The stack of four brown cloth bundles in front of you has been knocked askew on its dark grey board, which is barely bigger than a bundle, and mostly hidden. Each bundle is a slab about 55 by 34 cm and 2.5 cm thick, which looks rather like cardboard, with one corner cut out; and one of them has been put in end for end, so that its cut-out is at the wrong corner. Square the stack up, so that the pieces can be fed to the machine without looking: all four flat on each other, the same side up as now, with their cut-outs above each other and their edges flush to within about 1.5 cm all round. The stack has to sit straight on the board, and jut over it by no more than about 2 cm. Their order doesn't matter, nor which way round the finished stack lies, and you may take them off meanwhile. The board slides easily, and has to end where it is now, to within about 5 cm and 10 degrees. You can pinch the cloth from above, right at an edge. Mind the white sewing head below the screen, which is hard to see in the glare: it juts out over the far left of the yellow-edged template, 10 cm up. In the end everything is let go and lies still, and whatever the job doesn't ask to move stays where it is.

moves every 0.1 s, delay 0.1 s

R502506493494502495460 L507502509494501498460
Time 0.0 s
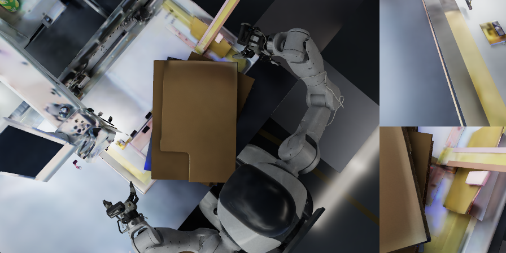C587 R537820349422558523527498596121e632831295 L415847200445528579582501557121e511874135

R503512485487503490460 L515504518488502497460
R504513483486504487460e517453504 L518500524486504498460
R505513485487505486460e520442502 L518500525486505498460
R507517486488506484460 L517499525486505498460e464490485
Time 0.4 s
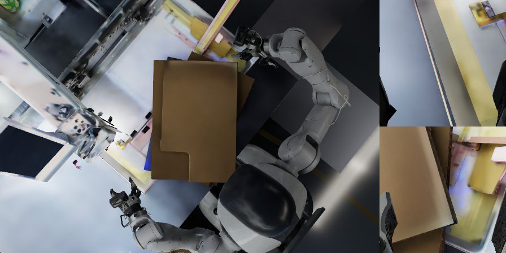C587 R538824343431571514532513594069e635821296 L420850207449544574584506554069e506873135

R507517486487506485472 L517500524486505497471e458486482
R508516487488506485488 L519502523485506497487
R509517488489507483500 L520502523486505497500
R507518486489508483500e484448496 L519501523486505497500e436456467
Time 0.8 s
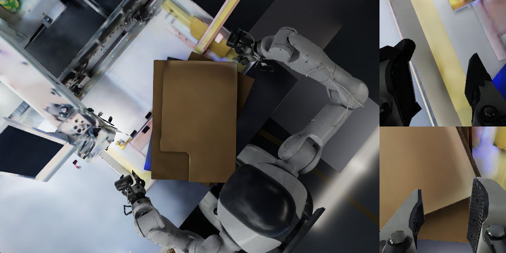C587 R540831335449586502545525586034e637793294 L429851218458563565588511547034e487864130

R505516485489508484500e480455497 L517503521485507497500e430440468
R506516485489508484500 L514503520484507498500
R506516485490509485500 L514503520485506498500
R505515484491510485500 L515502521486506497500
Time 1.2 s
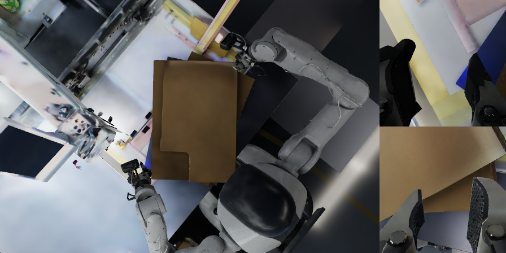C587 R541836329465594493559528576034e630779294 L436853225467576555592513537034e466846124

R504515483491510485500e474473498 L515502520486506496500e462441519
R504514484492511486500e474474496 L514500520487506496500e470445525
R506515486494513485500 L513500521487506497500
R505516485495514487500 L514500522488507496500
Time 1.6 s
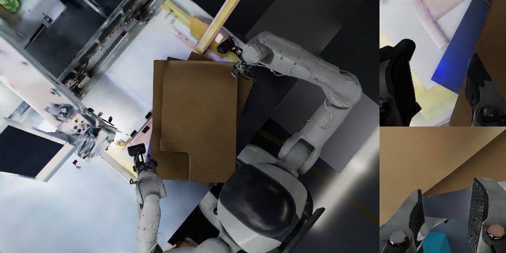C587 R543842321483597484576524561034e621770293 L444855234478588541596512526034e452825133

R505516483496514488500 L516501523488507495500
R504515482499515490500e488487495 L514501522488507495500e493460539
R504515483501517491500e491487493 L515501522488507495500e497462540
R506514483503518493500 L514500522488506495500
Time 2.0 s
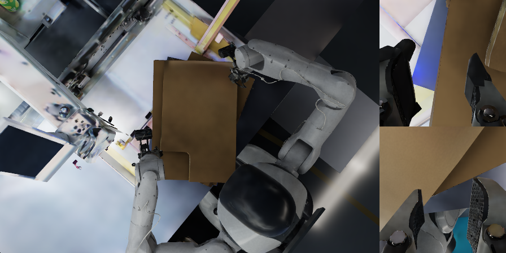C587 R544849314495598483592511537034e617766293 L452856243491597525599506512034e448809150

R505513483505518496500 L516501523489507494500
R503512483505515500500 L514502521490506494500
R501509484504512502500e508492490 L511501516491505495500e510475533
R502508488503510501500e500482485 L508500513493504496500e510478527
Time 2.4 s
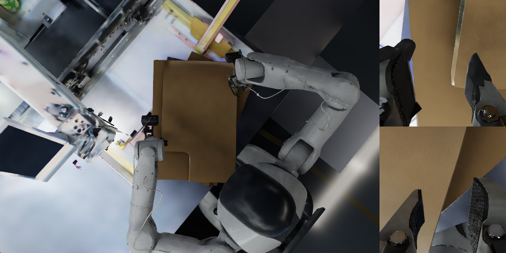C587 R544854307493599490599509514034e619765291 L460857251503599510600497502034e450799165

R505504496504505499500 L502500508497502499500
R504503496503504500500 L503501507497501499500
R502504495502506501500e499489490 L505501507496502497500
R502504494502505501500e495484487 L506500507497502497500e508486514
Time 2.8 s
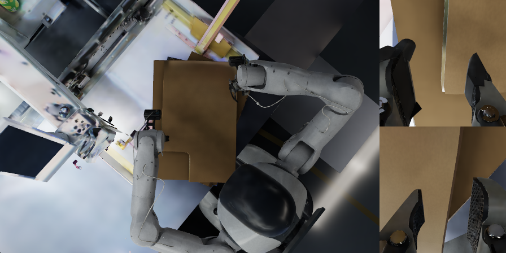C587 R545855305492600495599509506034e620762288 L461857254506600505600494500034e453795172

R504503497503504500500 L503500505497501499500e508485511
R503503496502504500500 L501500505497502500500
R502503496502504501500e491484486 L503500506498502499500
R502503496502504501500e486478482 L504500505498501498500
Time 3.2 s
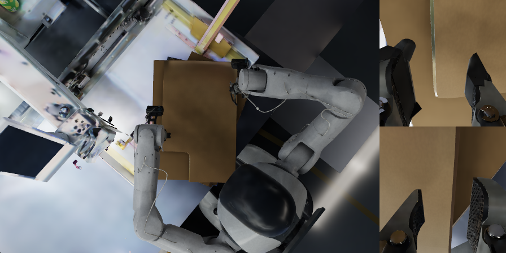C587 R545857303488599498599512499034e618757284 L463857257509600501600491497034e456790177

R505502500503503499500 L504501504e508487509
R503501500 L501502501e506487505
Re495495495 L496499500
Re495495496
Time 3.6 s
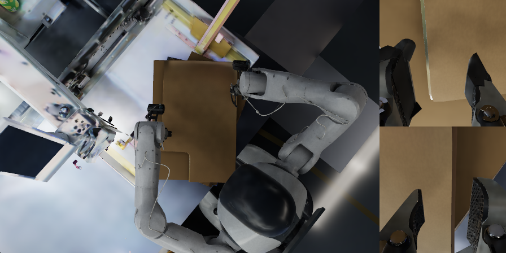C587 R546858303489599501599511497034e615753280 L464858258511599499599489497034e458788179

R502501500
hold
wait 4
R500506498 L500506498
R500513496 L499512495
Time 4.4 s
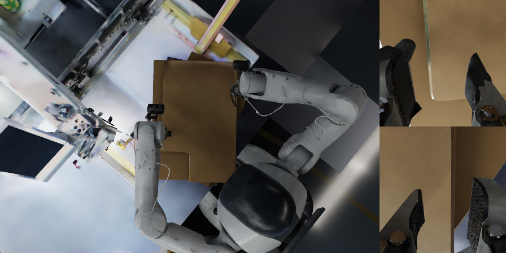C587 R546858303489599501599511497034e614752279 L464858258510599500599490496034e458788179

R501514496e482492496 L499513495
R501511497e480490493 L499511497e504492502
R504508501 L500509499e506488504
R502507500 L497506498
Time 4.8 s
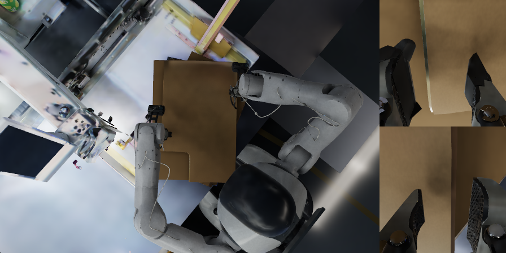C587 R546863301489599501599511497034e609750278 L464863257511599500599489497034e458787179

R501504500500500499467 L499503499499501500466
R501503500500500499467e493497498 L499503499499501500466
R504503500500500498481e494497498 L496503498499499501480
R501502500500500500491 L502504498499500500491
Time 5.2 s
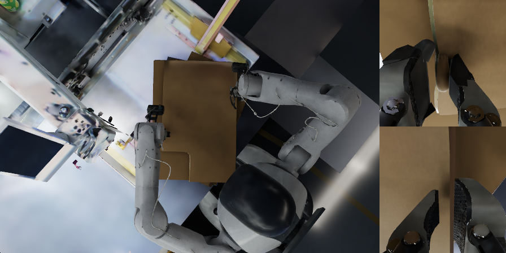C587 R546864302490599501599510497010e607749278 L463863257510599500599490496009e459786180

R500502499499500500492 L502503498499500500492
R500502499499500500492 L502503498499500499492
R500501500 L502503498
R500494500 L501496498
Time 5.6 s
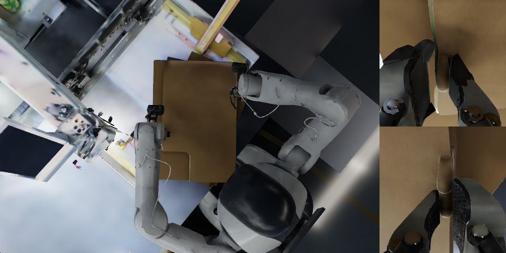C587 R546864302490599501599511497009e607749277 L463863257510599500599490496009e459785180

R499487500 L500488499
R494477505 L496477503e509482504
R489469511e492487480 L490469509e512478507
R482466516503500502492e485486480 L483466514
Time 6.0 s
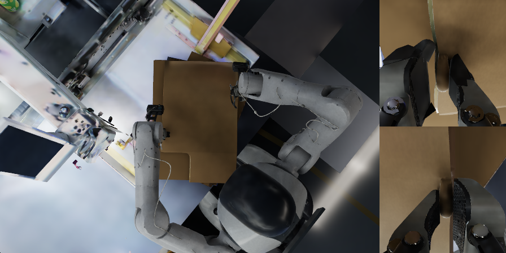C587 R546858301491600498600509496009e607748276 L463858257512599498599488496009e461783181

R480467518 L482467516
R487480513 L488479511
R494492507e494497496 L496491504
R499498502e495498497 L500497500
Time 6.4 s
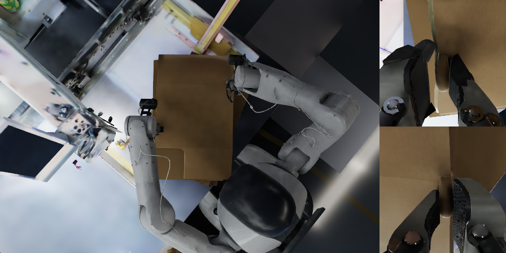C587 R540849306489599500599511497009e603744271 L458848261511599498599489496009e465780185

R499498502 L500497501
R498499502 L499497501
R498499502 L499497501
R498499502 L500498501
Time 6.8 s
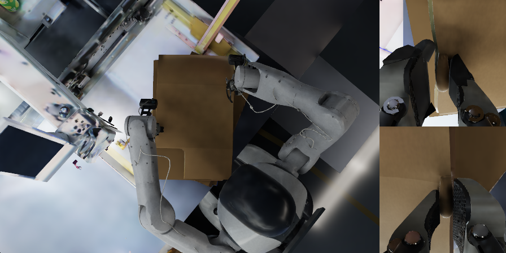C587 R540849306490599500599510497009e603744270 L458848262511599498599489496009e465780185

R499499502 L500498500
hold
hold
hold
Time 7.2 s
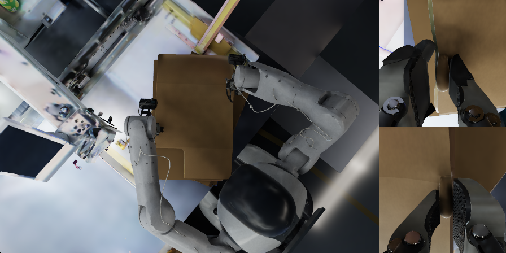C587 R540849306489599501599511497009e601744271 L458848262511599499599489496009e464779183

hold
R488499510500492500492 L502500488500493500492
R476499519500485500492 L504500477500485500492
R480500512499489500492 L501499482500490501492
R480501510499489500492 L505500481500489501492e498481479
R474501516499484500492e472509512 L509501476500484500492e498477473
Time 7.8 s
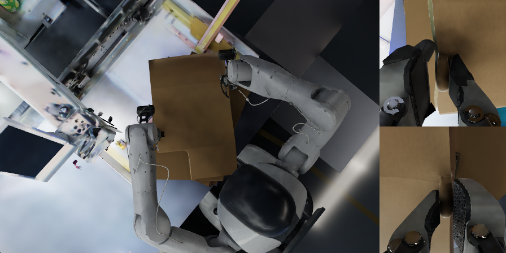C587 R533848313490599500599510513009e596746275 L459848255511599500599489513009e461776176

R479501508498489500492e478506508 L504499482500490500492
R480501507499489499492 L508499482500490500492
R473500510500484500492 L515501475500484500492
R469500507500482500492 L519500471501482500492
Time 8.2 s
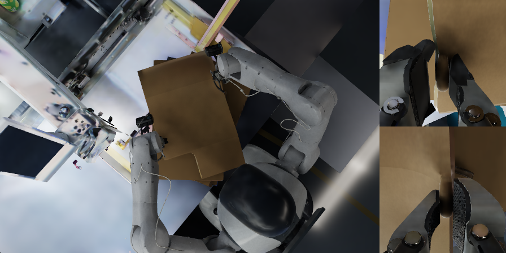C587 R524847318490599497594511533009e587749279 L463848246510599502594489533009e460770167

R471501503499482499492 L522500472501483500492
R482502500499489499492 L514499482500490500492e501491482
R484502498500490500492 L515499484500491500492e501493484
R480500496500487500492 L522500479500487501492
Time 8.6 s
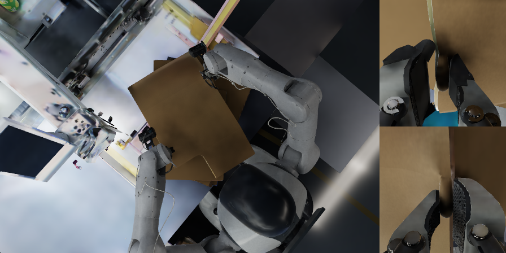C587 R513847320491599495583511554009e578754282 L471848236510599505583489554009e458766155

R483500495499489499492 L519500482501489500492
R485501494499489499492 L521499483501490500492
R483501492500487500492 L526499481500487500492
R485501491500488500492 L524499482500489500492e502496485
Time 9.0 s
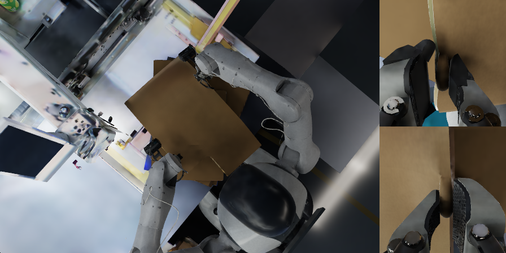C587 R507847318492599493573511567009e573756282 L479848228508599506573490568009e458765149

R486501488499488499492 L525500483501490500492e516476488
R485500485499487499492 L527500481501488501492
R484500484499488500492e492505501 L524499480500488502492
R486502484499489500492e493505501 L523501483500489501492e522475494
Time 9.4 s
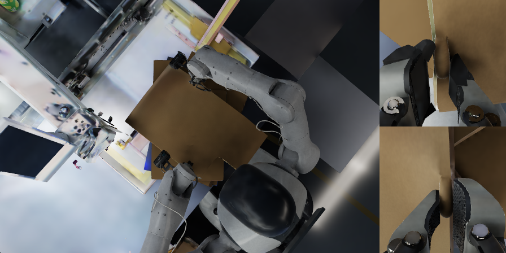C587 R500847314494600492558510581009e568758281 L492848220508599509558489581009e464757144

R487503484499489500492 L524503484500489501492e523476497
R492511488500492500492 L516511489499493501492
R495518492500496500492 L507518494499497501492
R499523495 L503522497e512489514
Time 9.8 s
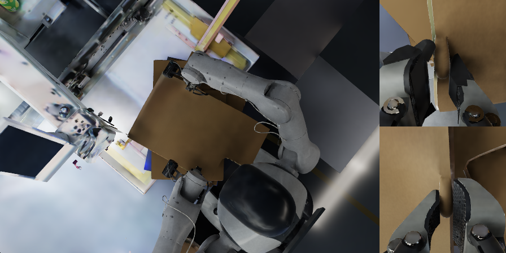C587 R496850310494600492548510587009e565760282 L499852216506599509549489587009e471750144

R501524496 L501523498e514489517
R501523497 L499522498
R502523497 L499522499
R502515497 L500514499e507495512
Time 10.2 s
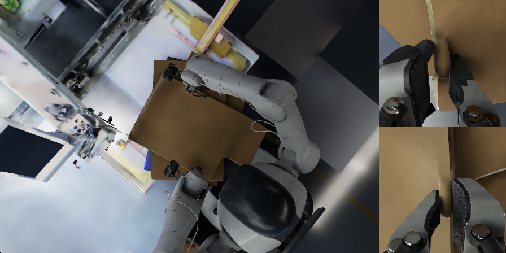C587 R495858309494600492547510588009e563762283 L499859215506599509548489587009e474747149

R503510498 L500509499e511492510
R502510499 L499507500
R502508499499500499525 L499505500500500501524
R503505499499500499525 L500503500500500500524
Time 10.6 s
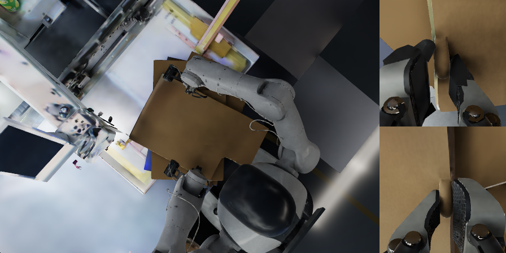C587 R495862309494599491547510588012e562764283 L499863215506599509548489587012e476746153

R503503499499501499518 L499502500500500500518
R504503499
R504503499
R503503499
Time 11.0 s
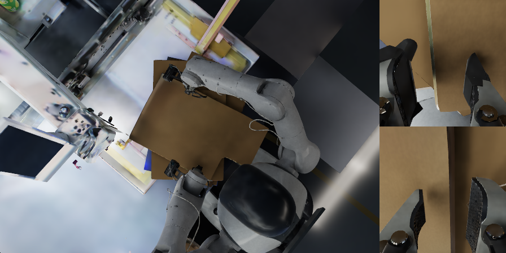C587 R495862309494599491548511587032e562764283 L499864215506599509548489587032e477746152

R503502499
R503488499 L499486500
R502474499 L499472500
R498477501 L499478503e514489487
R496489501 L499492503e510493497
R498497499
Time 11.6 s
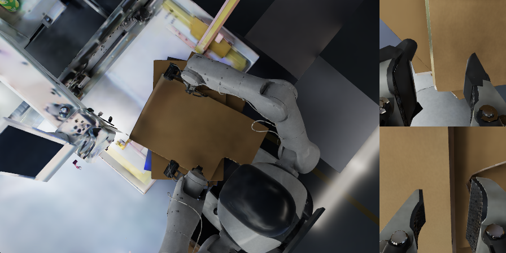C587 R497856309495599491548511587032e564762283 L499856215506599509548489587032e479744149

R498498499
R498498499
R498498500
hold
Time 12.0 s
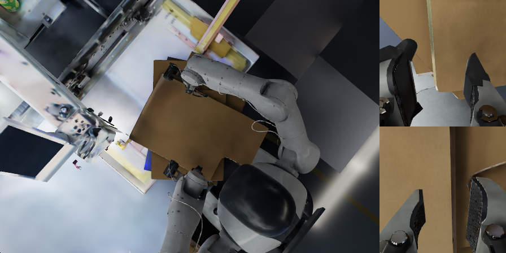C587 R496856309495599490548511587032e564762283 L499856215506599509548489587032e479743149

hold
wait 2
R510500498501507500500 L489500503499508500500
R520501496501515500500 L477500506498516499500
R526501496500518499500 L472500508498517498500
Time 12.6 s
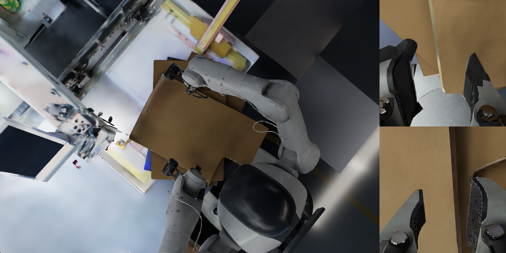C587 R498856308494599492555510583032e566760282 L496856216506600507556491582032e478744149

R526500497500518499500 L472501508498517498500e494505509
R526500496500518499500 L471501508498517498500e496504512
R526500496500518500500 L469501507497517498500
R526500496500518500500 L470501507497517497500
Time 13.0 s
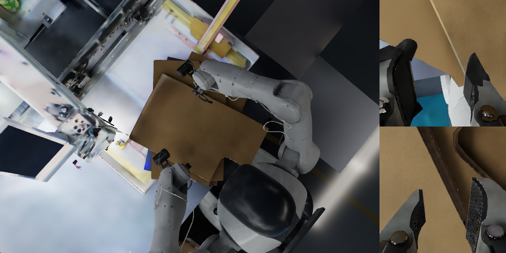C587 R509856306492600494577510563032e575754281 L483856219511599500579491561032e474748153

R526500496500518500500 L471502507498517498500
R526501496500518500500 L471502507498517497500
R526501496500518500500 L471502507498517497500
R526500496500518500500e528496502 L470502508499517497500e484518510
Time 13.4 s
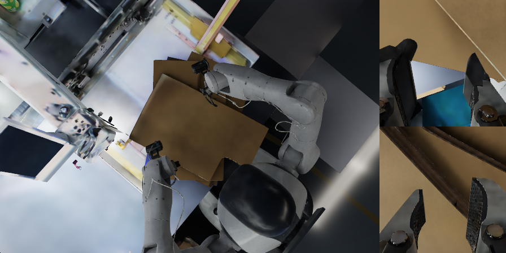C587 R517856304491600496590510543032e584751280 L473856222515599495591489541032e471751157

R525500495500518500500e527496500 L471502507499517496500e484520510
R523500494499517501500 L474502508500516495500
R521500496500514500500 L478501507500514497500
R517501498500511500500 L483501506500510498500
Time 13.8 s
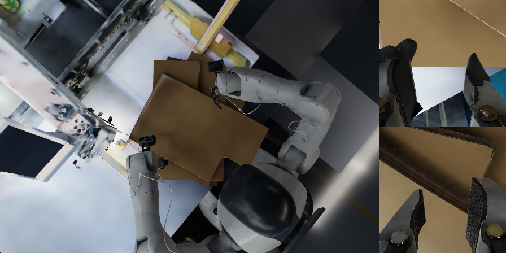C587 R527856302490600499598510518032e593749279 L461856224518598489597484517032e466758162

R513503498500508500500e501492488 L487504505500508498500
R511505498500507500500e497492488 L490506504500507498500
R511505501501506499500 L492506503499505498500
R509505500500504500500 L494505502500504498500
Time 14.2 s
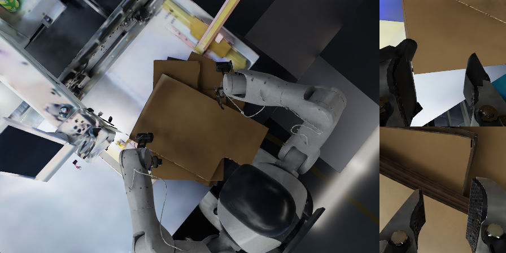C587 R531857301489599500599511505032e595746275 L456857226519597486598481505032e464762165

R507504499500504500500 L495504502500504499500e503501509
R506504499499504500500e495496493 L495504502500504499500e504500510
R507504500500504499500e494495492 L493503502500504499500
R508504500501504499500 L493504502500503499500
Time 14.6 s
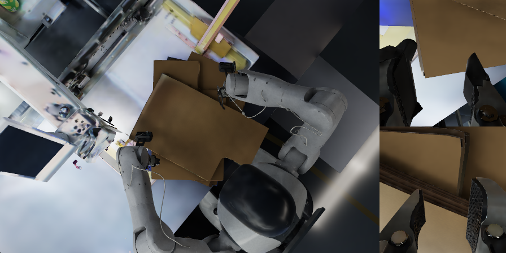C587 R533858301489599500599511501032e595745274 L454858226520597485598480500032e464763168

R506503499 L496504501
R503502500 L499502500
R502501501 Le503497503
R501501501 Le503497503
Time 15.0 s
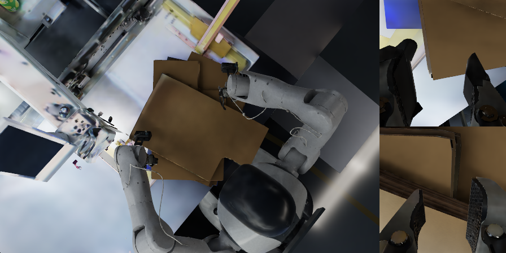C587 R534858300489599501599511498032e594745273 L452859226520597485598479498032e464764169

hold
hold
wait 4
R500515500 L500513500
R500529501 L500527500
